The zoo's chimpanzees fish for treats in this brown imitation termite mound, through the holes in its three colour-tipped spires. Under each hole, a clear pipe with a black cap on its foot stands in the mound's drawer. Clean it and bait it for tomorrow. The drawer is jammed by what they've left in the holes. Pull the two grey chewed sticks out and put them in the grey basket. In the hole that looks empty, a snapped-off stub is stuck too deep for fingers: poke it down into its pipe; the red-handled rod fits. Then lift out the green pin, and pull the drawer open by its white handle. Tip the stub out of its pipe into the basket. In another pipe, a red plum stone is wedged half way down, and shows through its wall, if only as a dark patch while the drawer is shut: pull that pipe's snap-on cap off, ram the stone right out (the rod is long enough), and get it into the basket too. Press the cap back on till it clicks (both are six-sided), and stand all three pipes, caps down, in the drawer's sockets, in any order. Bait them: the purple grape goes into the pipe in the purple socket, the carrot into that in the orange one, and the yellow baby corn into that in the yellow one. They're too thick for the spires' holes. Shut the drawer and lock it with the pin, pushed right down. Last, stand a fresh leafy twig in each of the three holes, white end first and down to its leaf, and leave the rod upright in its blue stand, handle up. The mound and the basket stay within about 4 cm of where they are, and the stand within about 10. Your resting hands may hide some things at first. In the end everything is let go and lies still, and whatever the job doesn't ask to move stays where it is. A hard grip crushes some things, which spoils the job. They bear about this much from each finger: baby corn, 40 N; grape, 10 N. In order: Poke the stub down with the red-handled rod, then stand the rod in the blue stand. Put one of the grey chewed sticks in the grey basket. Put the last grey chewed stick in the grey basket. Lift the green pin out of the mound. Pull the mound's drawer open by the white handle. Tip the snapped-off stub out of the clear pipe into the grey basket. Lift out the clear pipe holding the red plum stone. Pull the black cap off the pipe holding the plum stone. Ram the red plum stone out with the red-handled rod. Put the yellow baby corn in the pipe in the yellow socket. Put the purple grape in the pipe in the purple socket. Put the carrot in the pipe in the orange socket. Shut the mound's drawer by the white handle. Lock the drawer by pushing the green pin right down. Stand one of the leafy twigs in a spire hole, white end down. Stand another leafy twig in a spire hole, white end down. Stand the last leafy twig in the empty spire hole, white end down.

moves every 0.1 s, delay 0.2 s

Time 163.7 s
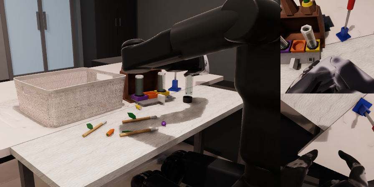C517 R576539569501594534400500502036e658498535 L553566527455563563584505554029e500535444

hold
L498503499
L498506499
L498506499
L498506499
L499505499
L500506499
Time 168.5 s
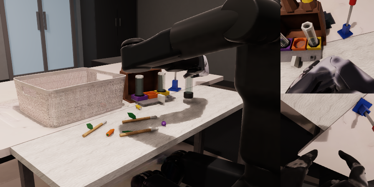C517 R576539569501594534400500502036e658498535 L553567526455566561584507554029e500534444

L498487504
L499490503
L499495501
L499497500
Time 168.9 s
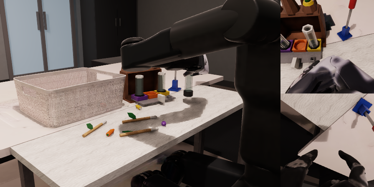C517 R576539569501594534400500502036e658498535 L553565527455565562584506555029e500533444

L499498501
hold
hold
hold
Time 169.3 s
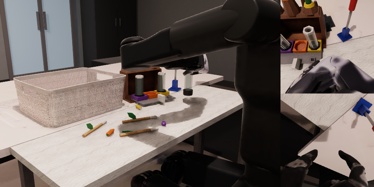C517 R576539569501594534400500502036e658498535 L552564527455564562584506555029e500533444

hold
L488493503
L475486505
L464481508
L473486506
L473492505
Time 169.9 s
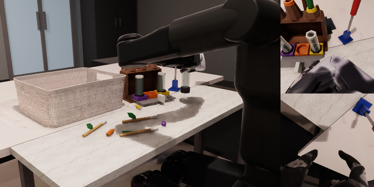C517 R576539569501594534400500502036e658498535 L548561528456564563584505554029e497530442

L469497506
L462497507
L469498505
L471499504
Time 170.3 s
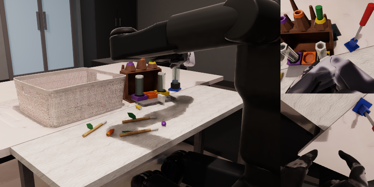C517 R576539569501594534400500502036e658498535 L537558530456564563584505553029e493526439

L470501505
L466501506
L469500505
L477503503
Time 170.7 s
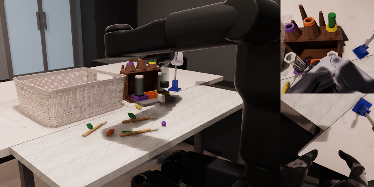C517 R576539569501594534400500502036e658498535 L528558532456564563584505553029e490524436

L483506502
L486508502499499499490
L487509501
L490509500
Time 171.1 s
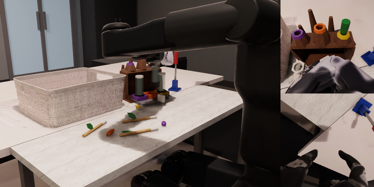C517 R576539569501594534400500502036e658498535 L518558534455563563584505555029e488523433

L493507500
L497508499
L500510499
L503511499
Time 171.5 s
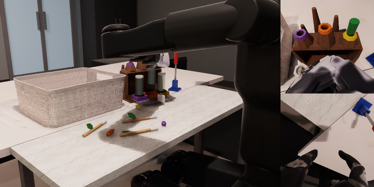C517 R576539569501594534400500502036e658498535 L514560535454564562583505555029e488524433

L503509500
L502506500
L501503500
L502501500
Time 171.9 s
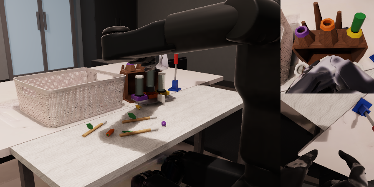C517 R576539569501594534400500502036e658498535 L513563534453564561582507556029e488525433

L502502500
L502501500
L502501500
hold
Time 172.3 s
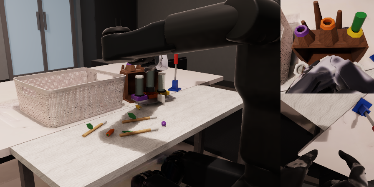C517 R576539569501594534400500502036e658498535 L513563534454564561583506556029e488526433

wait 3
L500503499
L501506499
L500508499
L500509499
L500509499
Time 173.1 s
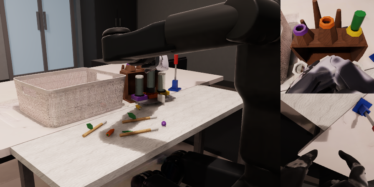C517 R576539569501594534400500502036e658498535 L514564534454564561583506556029e489526433

L500509500
L500507500
L500507500
L500507500
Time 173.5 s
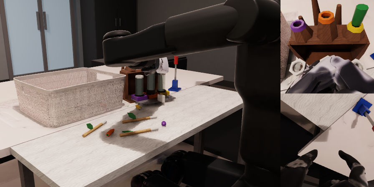C517 R576539569501594534400500502037e658498535 L514567534454564561583506556029e489528433

L500506499
L499504499
L499502499
hold
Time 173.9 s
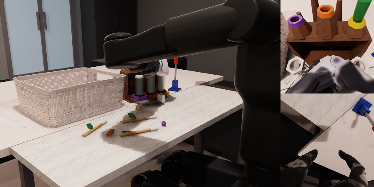C517 R576539569501594534400500502037e658498535 L514569534454564561583506556029e490530433

hold
R490506491502498500495 L499501500500500500524
R480512481503497501495 L499500500500500500524
R474518473503495500500 L499500500500500500518
R481516478502495499500 L500500500500500500505
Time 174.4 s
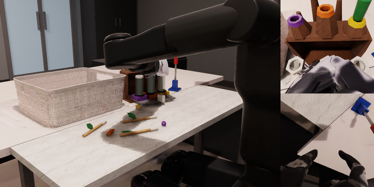C517 R574539567499593537400498502037e657498535 L514569534454564562583506556033e490530433

R481516479502495500500
R477515478503496500500
R473519472503495500500
R471519470503494500494 L504496492
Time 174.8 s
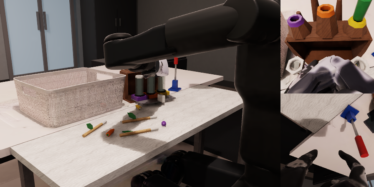C517 R567543561496591541400497497037e654501537 L514569534454564562583506556038e490530433

R472519470503494500494 L508492484
R471518470504494501500 L511490479
R471517469503494501500 L498484477500499501500
R471518468503494500500 L490479475501498501500
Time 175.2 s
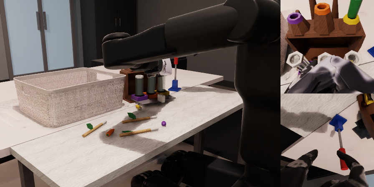C517 R556549551493588547400497491032e644507539 L518568531455564562583505555038e488529431

R470517469503494500500 L483476475
R470516469503494501500 L480476475501498500496
R470515470504494501500e467531496 L478476474
R471515469503494501500e467534494 L477476473501498500500
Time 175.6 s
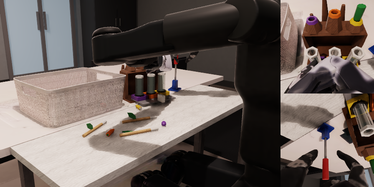C517 R546555542490585552401497486032e633514540 L515560522454563563583504556038e483525423

R480514475500496501500 L484483482
R481515476500496500500 L484483482
R478515477503496500500 L483481478500498500500
R474517474503496500500e470529488 L481476475
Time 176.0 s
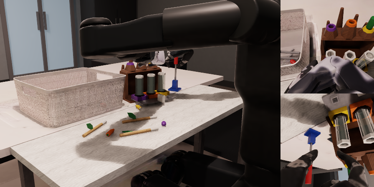C517 R537558533485581556402496480032e623523539 L507553513453562562581504558038e478519412

R481512480502497500500e478526489 L483483482
R481514477501496500500 L483483482501498500500
R479516476502496500500 L483480478
R475517472503496500500 L482477474e496478469
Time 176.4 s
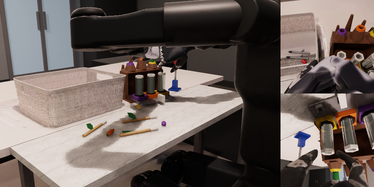C517 R529562526482578560403496475032e614530535 L501546506452562562580503560038e476513403

R482513478502497500500 L483482481
R481512477501496500500e480520485 L484482482501498501500
R477512478503497501500e478522482 L483481478
R475518473503496500500 L481478474501498500500
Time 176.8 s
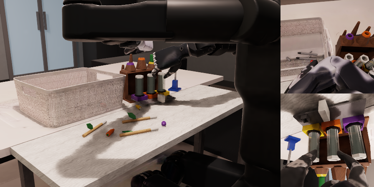C517 R522566519478575563404497471032e606536531 L495538498451561563580502561038e474508393

R482514477501496499500 L483483481
R482513477502496500500 L484483481
R478512476503496501500 L483481478500499500500
R474515471503495501500 L480476476
